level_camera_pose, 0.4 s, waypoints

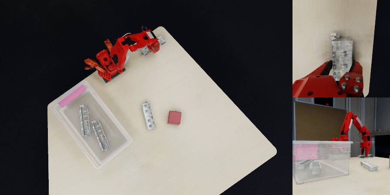R 20 1414 481, 4 100 2, -56 0 83, 34. Camera 1436, 0 98 18, 100 0 0
R505854370504600502444500583034

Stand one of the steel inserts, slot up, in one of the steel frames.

R504847370498600499444500583012
